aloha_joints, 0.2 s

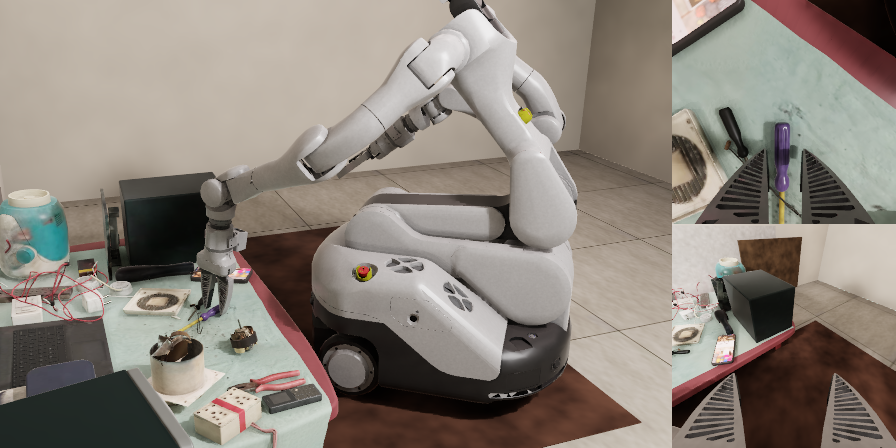R joints -105 0 13 -168 5 -61 6, 348 -283 295, 79 -3 -62, -1 -100 3, 119. L joints 5 29 66 -58 29 11 -61, 566 205 27, 13 -3 -99, -96 26 -13, 43. Base. Camera -269 1819 913, 28 -90 -34, -96 -30 0
[0.093, 0.498, 1.159, -1.007, 0.512, 0.195, -1.062, 0.36, -1.833, 0.004, 0.224, -2.925, 0.088, -1.058, 0.108, 0.99, 0.000, 0.000, 0.000]

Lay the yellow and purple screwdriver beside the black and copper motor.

[0.091, 0.489, 1.161, -0.986, 0.512, 0.188, -1.054, 0.36, -1.833, 0.004, 0.224, -2.925, 0.088, -1.058, 0.108, 0.99, 0.000, 0.000, -0.001]
